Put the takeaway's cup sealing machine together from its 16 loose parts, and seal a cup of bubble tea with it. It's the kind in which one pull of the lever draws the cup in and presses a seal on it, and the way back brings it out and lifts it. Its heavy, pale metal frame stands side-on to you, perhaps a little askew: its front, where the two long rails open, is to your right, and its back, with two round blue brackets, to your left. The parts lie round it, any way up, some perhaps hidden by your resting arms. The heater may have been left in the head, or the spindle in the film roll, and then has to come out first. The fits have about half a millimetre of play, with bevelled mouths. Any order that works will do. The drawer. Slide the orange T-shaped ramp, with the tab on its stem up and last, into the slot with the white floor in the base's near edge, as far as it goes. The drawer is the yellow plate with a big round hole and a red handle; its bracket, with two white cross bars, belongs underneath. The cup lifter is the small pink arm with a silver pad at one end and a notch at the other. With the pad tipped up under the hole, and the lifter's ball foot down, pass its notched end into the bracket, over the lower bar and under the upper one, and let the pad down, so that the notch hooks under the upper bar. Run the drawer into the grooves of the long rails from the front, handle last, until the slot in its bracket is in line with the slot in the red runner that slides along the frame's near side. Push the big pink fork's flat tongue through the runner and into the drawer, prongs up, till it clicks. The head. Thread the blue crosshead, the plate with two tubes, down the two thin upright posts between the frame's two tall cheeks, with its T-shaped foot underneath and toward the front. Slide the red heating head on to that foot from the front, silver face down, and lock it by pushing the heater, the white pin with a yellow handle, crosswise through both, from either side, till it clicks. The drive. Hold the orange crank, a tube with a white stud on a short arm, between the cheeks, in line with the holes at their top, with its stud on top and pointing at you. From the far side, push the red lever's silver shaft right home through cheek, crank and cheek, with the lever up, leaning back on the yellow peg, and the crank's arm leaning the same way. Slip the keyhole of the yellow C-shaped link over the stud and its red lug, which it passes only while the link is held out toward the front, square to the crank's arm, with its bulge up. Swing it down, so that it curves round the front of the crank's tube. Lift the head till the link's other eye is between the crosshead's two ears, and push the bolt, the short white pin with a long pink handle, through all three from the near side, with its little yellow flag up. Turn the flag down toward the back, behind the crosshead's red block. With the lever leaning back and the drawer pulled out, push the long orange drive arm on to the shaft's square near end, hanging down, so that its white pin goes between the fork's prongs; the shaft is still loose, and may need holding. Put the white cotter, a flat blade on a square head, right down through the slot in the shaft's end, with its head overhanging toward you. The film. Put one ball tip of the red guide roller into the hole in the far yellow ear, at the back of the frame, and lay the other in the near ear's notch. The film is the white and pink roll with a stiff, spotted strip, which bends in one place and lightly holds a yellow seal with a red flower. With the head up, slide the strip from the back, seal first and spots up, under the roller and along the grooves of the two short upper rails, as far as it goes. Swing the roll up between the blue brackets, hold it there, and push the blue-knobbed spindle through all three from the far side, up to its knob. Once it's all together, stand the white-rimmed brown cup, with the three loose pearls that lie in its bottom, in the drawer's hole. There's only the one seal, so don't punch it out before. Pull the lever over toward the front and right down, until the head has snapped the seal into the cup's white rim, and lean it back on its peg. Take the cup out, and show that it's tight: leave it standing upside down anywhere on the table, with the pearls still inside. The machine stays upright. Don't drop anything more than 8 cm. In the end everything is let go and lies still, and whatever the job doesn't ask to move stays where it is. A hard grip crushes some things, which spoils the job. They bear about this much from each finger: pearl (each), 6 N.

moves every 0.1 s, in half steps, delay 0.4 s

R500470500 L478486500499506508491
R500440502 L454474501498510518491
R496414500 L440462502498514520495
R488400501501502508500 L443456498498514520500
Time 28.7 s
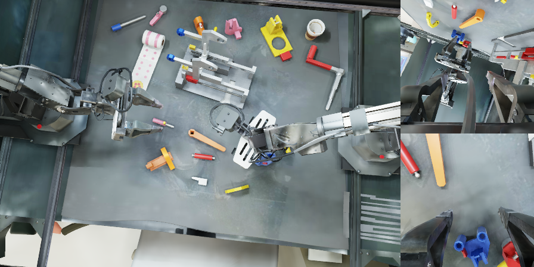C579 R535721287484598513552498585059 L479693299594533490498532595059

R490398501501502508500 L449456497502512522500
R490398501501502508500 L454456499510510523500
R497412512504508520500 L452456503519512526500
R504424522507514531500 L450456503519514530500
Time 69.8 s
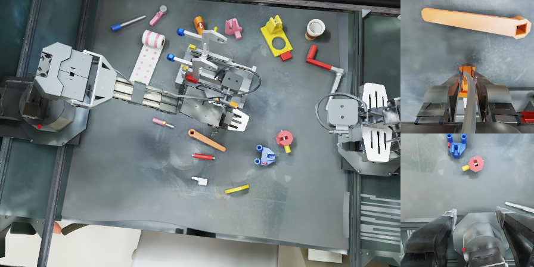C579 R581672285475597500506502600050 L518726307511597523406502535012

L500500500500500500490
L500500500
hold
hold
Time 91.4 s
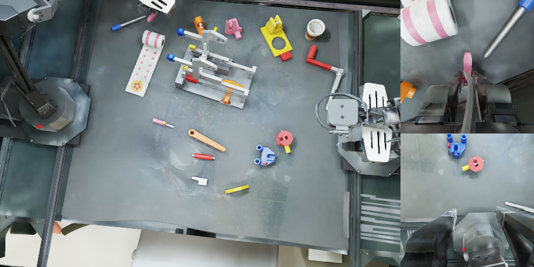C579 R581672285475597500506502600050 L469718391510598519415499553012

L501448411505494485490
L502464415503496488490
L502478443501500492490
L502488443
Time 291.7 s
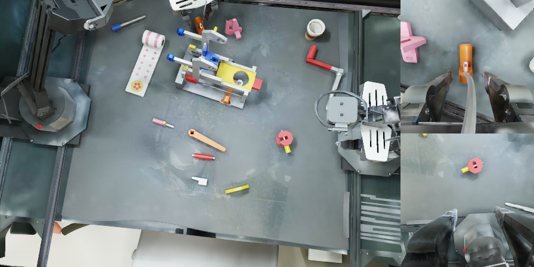C579 R581671285474597500509502600048 L502722382502600499407501465047

R492512503503500494500 L504510498
R492510505503502494500 L504508498
R492510505503502494500 L502510498
R492512505503502494500 L504508498
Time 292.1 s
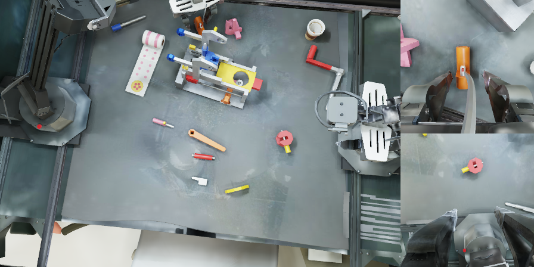C579 R581671285474597500508502600048 L502724381500600497406499465047

R492510505503502494500 L502506500
R494510503501502494500 L502508498
R492510503 L502508500
R492510503501500494500 L502508498
R492510503503500494500 L502506498
R492512505503500494500 L502508498
R492510505503500494500 L502508498
R492510503501502494500 L502506498
R492510503501502494500 L502506498
R492510505503500494500
R492510505503500494500
R492510503503500494500
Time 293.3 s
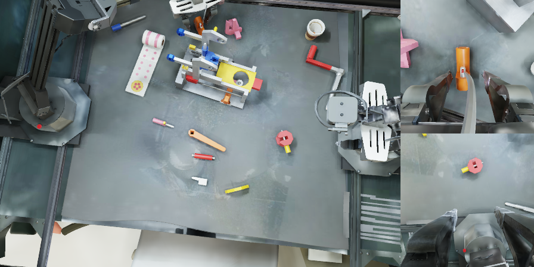C579 R581671285474597500509502600048 L502725381499600497406498465047

R492510503501502494500
R492510503501500494500
R492510505503500494500
R492510505503500494500
R492510505503500494500
R494512505503502494500
R492510505503502494500
R492510503501500494500
R492510503501500494500
R492510503503502494500
R492510505503502494500
R492510505501500494500
R492510503501500494500 L500498502
R492510505503500494500 L500492504
R492510505503502494500 L501488506502498498500
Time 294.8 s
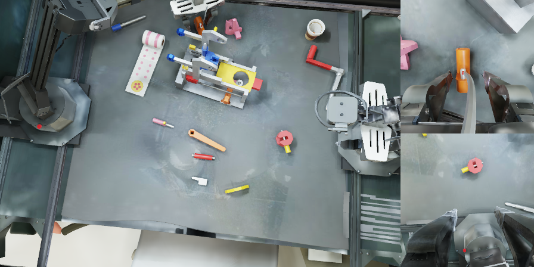C579 R581671285474597500509502600048 L502726380499600497406498465047

R492510505503502494500 L499488506
R492510505503500494500 L498490504
R494512505501502494500 L496490504
R492510503501502494500 L498492502
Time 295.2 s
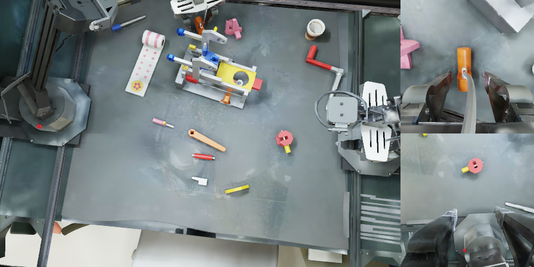C579 R581671285474597500508502600048 L502725381499600497406498465047

R492510503503500494500 L496490504
R492510505503500494500 L498490502
R492510505503500494500 L498490502
R492510503501502494500 L496488504
R492510503501502494500 L496490504
R492510505503500494500 L496492504
R492510505503500494500 L496492504
R494512503503500494500 L498490502
R492510503501502494500 L498490504
R492510505501502494500 L498490502
R492510503503500494500 L498490502
R492512505503500494500 L498492502
R492512505503500494500 L498492502
R494510505501502494500 L498490502
R492510503501502494500 L498492502
R492510503503502494500 L498492502
R492510505503500494500 L498492502
R492510503501500494500 L498490502
R492510503 L498492502
R492510503503500494500 L498492502
R492510505503502494500 L498490502
R492510505503502494500 L498490502
R492510505503502494500 L498492502
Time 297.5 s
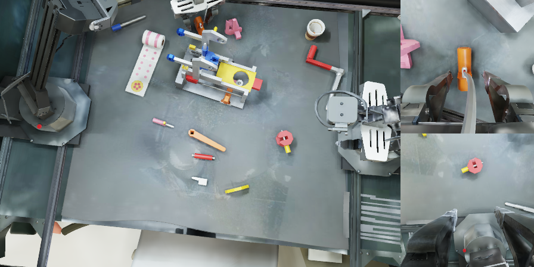C579 R581671285474597500509502600048 L502725381499600497406498465047

R492510503501500494500 L498492502
R492510503 L498490502502500498460
R494510505503502494500 L498492502500500498460
R492510505503500494500 L496492502500500500468
R492510503503500494500 L496492500500498500480
R492510503501502494500 L498492502500498498480
R492510503501502494500 L498492502500500498480
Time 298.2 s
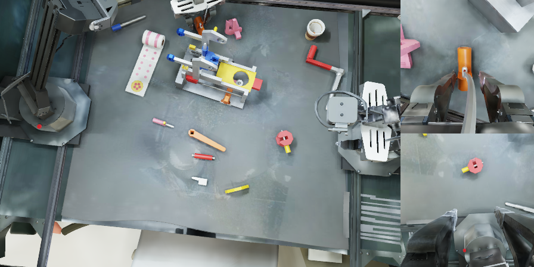C579 R581671285474597500508502600048 L502725381500600498406499465022

R492510505503502494500 L498490500
R492510505503500494500 L498490502
R492510503501500494500 L498492500
R492510503501500494500 L498492500
R492510505503500494500 L498492500
R492510505503502494500 L498490500
R492510505503502494500 L498490502
R492510503 L498492502
R492510503501502494500 L498492500
R492510503 L498492500
R492510503501500494500 L498492500
R492510505503500494500 L500490500
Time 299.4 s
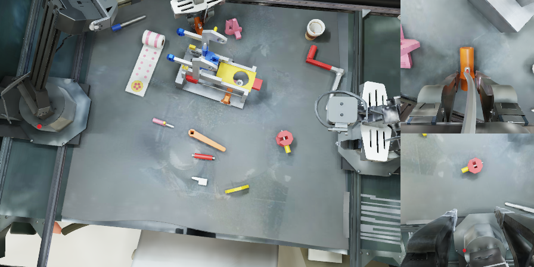C579 R581671285474597500509502600048 L502725381499600497406499465022

R492510505503500494500 L498492500
R492510505503500494500 L498492500
R494512503503500494500 L498492500
R492510505503500494500 L498490500
R492510503503500494500 L498492500
R492510503501502494500 L500490500
R492510503501500494500 L500488502
R492510503501500494500 L498492500
R492510505503500494500 L498492500
R492510505503500494500 L498492500
R492510505503500494500 L498490502
R492512505503502494500 L498490502
R492510505503500494500 L498492500
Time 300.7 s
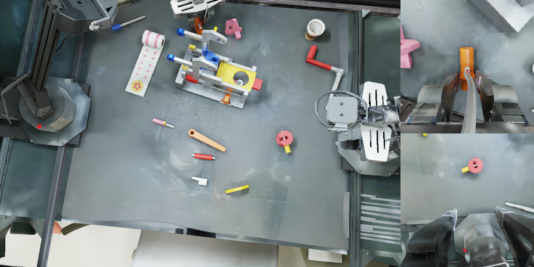C579 R581671285474597500509502600048 L502725381499600497406499465022

R492510505503500494500 L498472500
R492510503501502494500 L498452500
R494512503501500494500 L496422502504494496490
R492510505503500494500 L496404500505490491490
R492510505503500494500 L489380495510480483490
R492510505503500494500 L483366492512472477490
R492510505503502494500 L478360480512470475490
R492512505503502494500 L475368472512470475490
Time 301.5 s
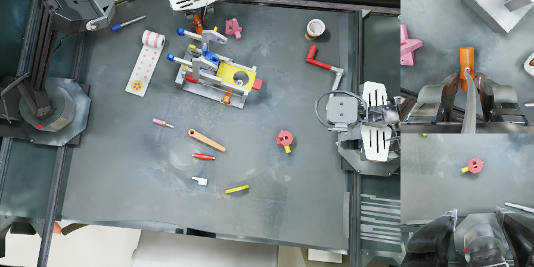C579 R581671285474597500509502600048 L501717380500600498407499463022

R492510503501500494500 L472374459509470473490
R492510503 L473380446507470471490
R492510505503500494500 L474394426503472472490
R492510505504502496500 L473406414499472472490
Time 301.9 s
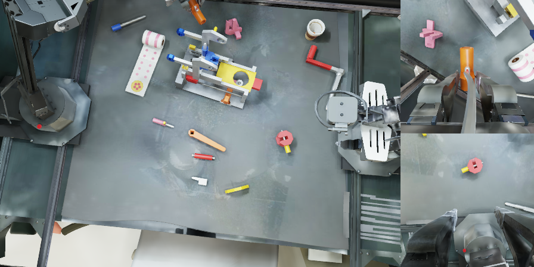C579 R581671285474597500509502600048 L498693378513599507416515447022

R492510505503502494500 L477434412496480478490
R492512503501502494500 L479458416494486482490
R492510503501502494500 L480476420493488487490
R492510503501502494500 L488490445495492492490
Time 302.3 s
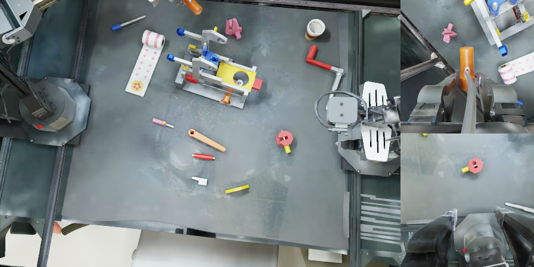C579 R581671285474597500508502600048 L494672368529595515433531433022

R492510503503500494500 L490500443493496495490
R492510505503500494500 L487508433492496497490
R492510505503502494500 L486508419489496495490
R492510503501502494500 L492510441492498497490
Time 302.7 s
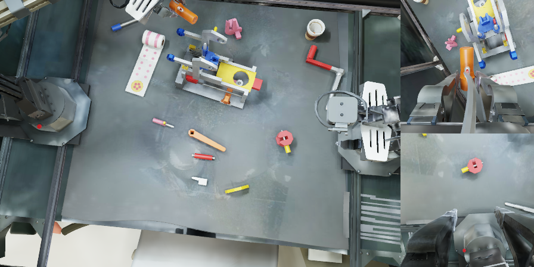C579 R581671285474597500509502600048 L491664355537591516443536426022

R492510503501502494500 L492520442492500499490
R492510503501500494500 L489530435490500503490
R492510503503500494500 L490532417488502503490
R492510505503502494500 L494526438492502503490
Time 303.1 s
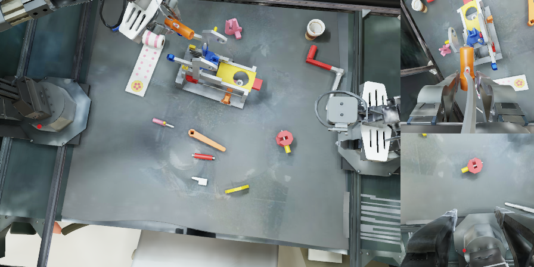C579 R581671285474597500509502600048 L489663343541590513446535423022

R492510505503500494500 L494532442492504505490
R492510503501500494500 L492540439493504507490
R492510503501502494500 L490546423491506509490
R492510505503500494500 L494536442493504507490
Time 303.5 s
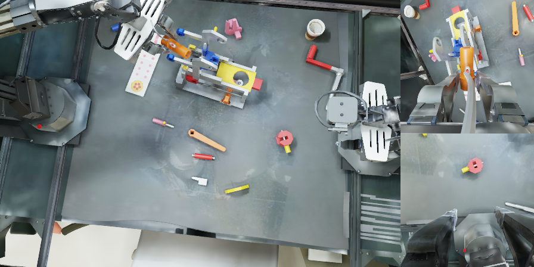C579 R581671285474597500509502600048 L487665331542590508447532422022

R492510505503500494500 L494540444493504509490
R492510503503500494500 L494546438493506511490
R492510503503500494500 L490552425493508513490
R492510503501502494500 L492544444495506511490
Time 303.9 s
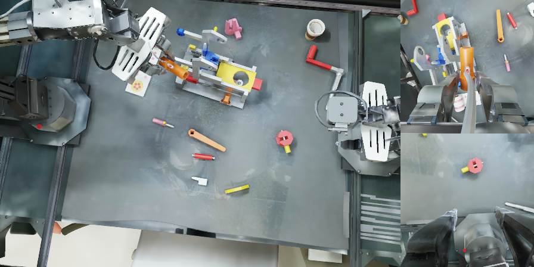C579 R581671285474597500509502600048 L485669321540591503444528422022

R492510503501500494500 L493546446495506513490
R492510505503502494500 L494556442496506517490
R492510505503500494500 L493564426496508519490
R492510503 L494552444497506514490
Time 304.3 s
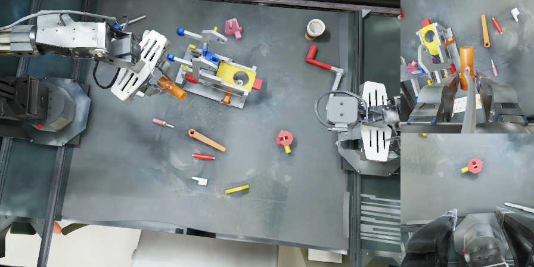C579 R581671285474597500509502600048 L484674310538593499441523423022

R492510505503502494500 L493554446500506516490
R492510503501502494500 L492562442500506518490
R492510503 L491570431500510520490
R492510503501500494500 L491558449500508516490
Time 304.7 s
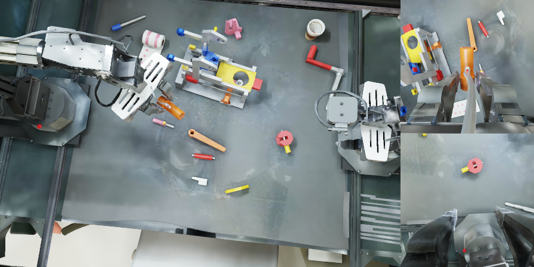C579 R581671285474597500509502600048 L483679300533594495437518424022

R492510505503500494500 L491556451500506516490
R494510505503502494500 L493562446502504518490
R492510505503500494500 L489570433502506520490
R492510503501500494500 L491554449502506516490
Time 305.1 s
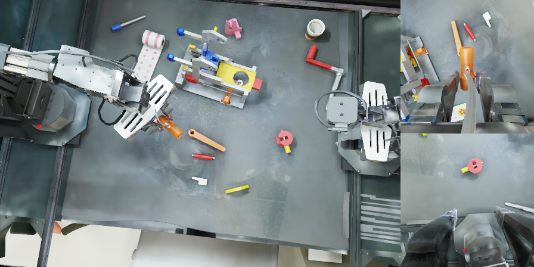C579 R581671285474597500509502600048 L482686290527596494433514427022

R492510503501502494500 L493552450504506516490
R492510505503502494500 L494558444504504516490
R492510505503500494500 L493564432504506516490
R492510505503500494500 L495548448503506512490
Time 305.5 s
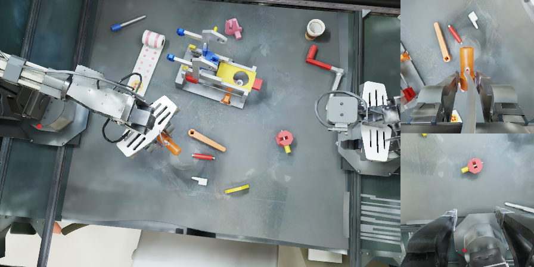C579 R581671285474597500509502600048 L481693281519598493430509429022

R492510505503502494500 L497548452503504512490
R492510503501502494500 L499554446503504514490
R492510503501500494500 L494562438505504514490
R492510503501500494500 L493550450503504512490
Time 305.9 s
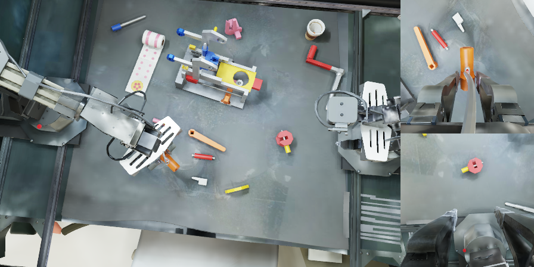C579 R581671285474597500509502600048 L480701272512599495427505432022

R492510505503500494500 L494544458505504510490
R492510505503500494500 L497540466503502508490
R492510505503502494500 L497540468503502508490
R492510505503502494500 L495536470503502508490
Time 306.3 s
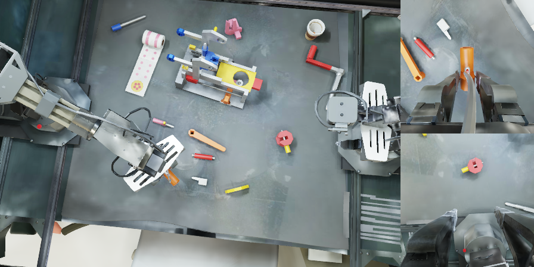C579 R581671285474597500509502600048 L480708263507600496425503434022

R492510503501500494500 L496530476503500508490
R492510503501500494500 L494528481503500506490
R492510505503502494500 L494524482503500506490
R492510505503502494500 L494524484503500506490
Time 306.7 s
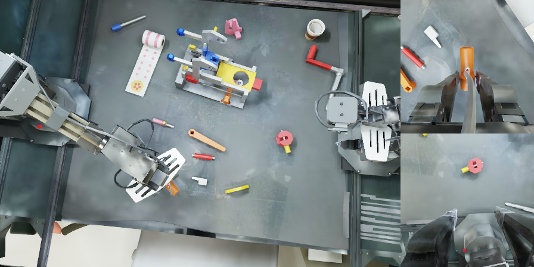C579 R581671285474597500509502600048 L480713259504600497424502435022

R492510503503500494500 L496524484
R492510503501500494500 L494524484503500506490
R492510503501502494500 L495520488
R492510505503502494500 L495516494
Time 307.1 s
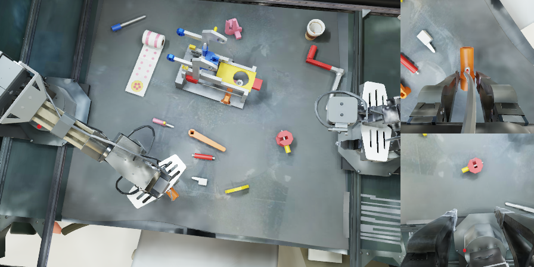C579 R581671285474597500509502600048 L480715256503600498424501435022

R492510505503500494500 L494514497
R492510503501500494500 L494512499
R492510503501502494500 L496512498
R492510505503502494500 L496512498
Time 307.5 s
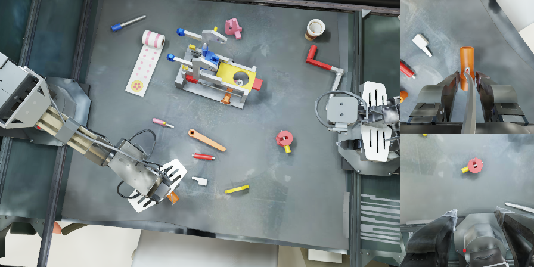C579 R581671285474597500509502600048 L480717254502600499424501435022

R492510503 L494512499
R492510503503500494500 L496512498
R492510503 L496512498
R492510503501500494500 L494512497
R492510503 L494512497
R492510503503500494500 L496512498
R492510505503500494500 L494512499
R492510503503500494500 L494512499
R494512505501502494500 L494512499
R492510503501500494500 L494514499
R492512503503500494500 L494512499
R492512503503500494500 L496510498
R492510503503500494500 L496506498
R492510503501500494500 L498504498
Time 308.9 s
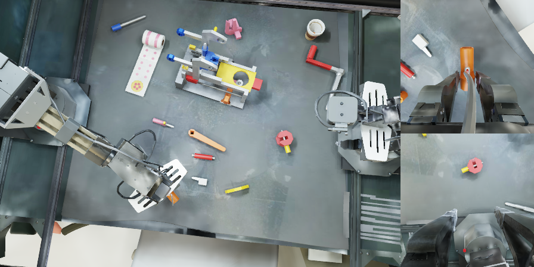C579 R581671285474597500509502600048 L480717254502600499424501435022

R492510503501500494500
R492510505503502494500
R492510505503500494500
R492510505503500494500
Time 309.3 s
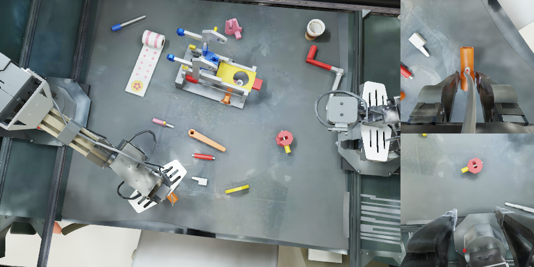C579 R581671285474597500509502600048 L479718254501600499424500435022

R492510503501500494500
R492510505503502494500
R492510505503500494500 L500504500
R492510503 L498510500498502500490
R492510503501502494500 L500514500
R492510503501502494500 L496520502
R492510505503500494500 L494522505500502500490
R492510505503500494500 L493522507
R492510503503500494500 L493522507500502502490
R492510503501502494500 L493522507498502502490
R492510503501502494500 L493518507
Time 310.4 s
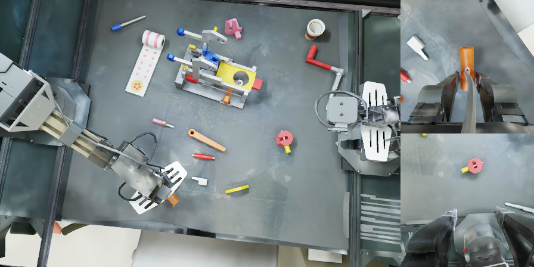C579 R581671285474597500509502600048 L480720253502600498424500435022

R492510505503502494500 L495512509
R492510503503500494500 L495510509
R492510503501500494500 L495508509
R492510503501502494500 L495508511
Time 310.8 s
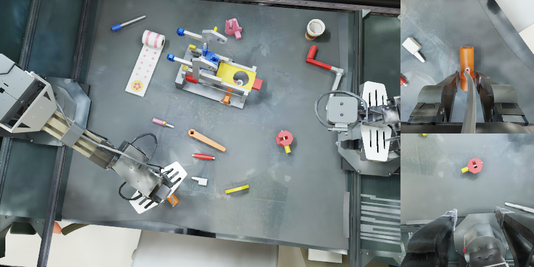C579 R581671285474597500509502600048 L479722252502600496423499436022

R492510503503502494500 L495508509
R492512505503500494500 L495508509
R492510503503500494500 L495508511
R492510503 L495508511
R492510503501500494500 L495508511
R492510503501500494500 L495506509
R492510505503500494500 L495506511
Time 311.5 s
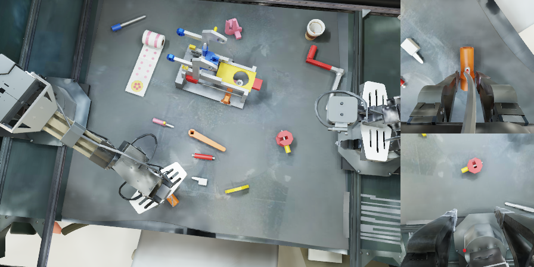C579 R581671285474597500509502600048 L479723252502600496423499436022

R492510505503500494500 L495508509
R492510503 L495508511
R492510505503502494500 L495508509
R492510503501502494500 L495508509
R492510503501500494500 L495508511
R492510503503500494500 L495506509
R492510505503500494500 L495508511
R492510505503500494500 L495506511
R492510503501500494500 L495506509
R492510503501500494500 L495506511
R492510505503500494500 L495506511
R492510505503500494500 L495508511
R492510503 L495506511
R492510503503500494500 L495510509
R492510503503502494500 L497512508
R492510505 L495518509
R494512505503500494500 L495518509
R492510503501500494500 L495514509
R492510503501500494500 L495510511
R492510503501500494500 L495508511
R492510505503500494500 L495508511
R492510505503502494500 L495508511
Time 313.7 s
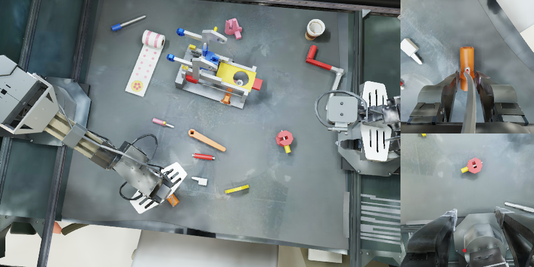C579 R581671285474597500509502600048 L479724252502600496423499436022

R492510505503500494500 L495508511
R492510503503500494500 L495508511
R492510505503502494500 L495508511
R492510505 L495506509
R492510503 L493508511
R492510503 L495506509
R492510503 L495506509
R492510503 L495506509
R492510503501500494500 L495506511
R494506503 L495506509
R494506503 L495506509
R494506503 L497506510
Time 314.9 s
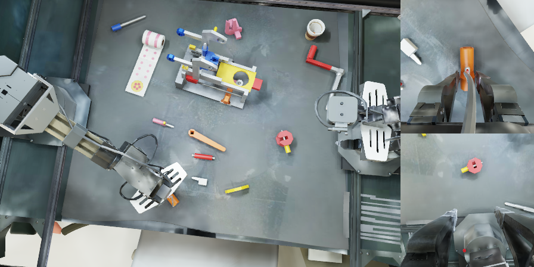C579 R580672285475597501509502600048 L479724252502600496423499436022

R494506503 L495508511
R494506503 L495506509
R494506503 L495506511
R494506503 L495506511
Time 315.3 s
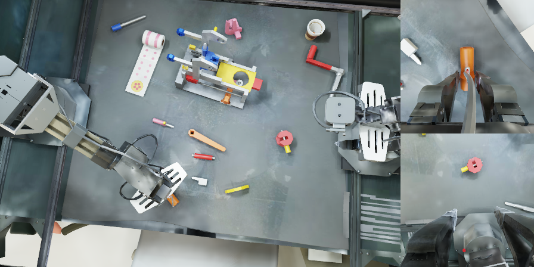C579 R580672285475597501509502600048 L479724252502600496423499436022

R494506503 L495506511
R494506503 L495506511
R494506503 L495506511
R494506503 L497504508
R494506503 L500500500
R494506503 L500500500
R494506503 L500500502
R494506503
R494506503
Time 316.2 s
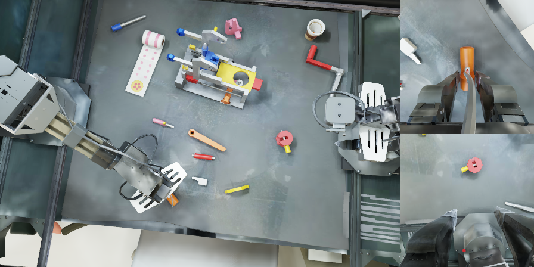C579 R580672285475597501509502600048 L479725252502600496423499436022

R494506503
R494506503
R494506503 L502500500500500498524
R494506503 L502498498498500498524
R494506505 L502500498500500500519
